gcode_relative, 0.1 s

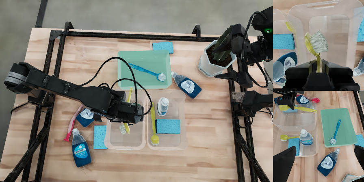R 59 -220 364, 0 68 -73, 100 -1 0, 79. L -85 69 142, -1 -25 -97, 3 97 -25, 8. Camera -221 19 939, 30 1 -95, 5 -100 0

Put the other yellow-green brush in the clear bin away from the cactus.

T1 G91 G1 X0.0 Y0.0 Z0.0 A0.0 B0.0 C0.0 S79.4
T2 G91 G1 X-5.4 Y-6.0 Z-8.7 A0.0 B0.6 C-0.1 S0.0
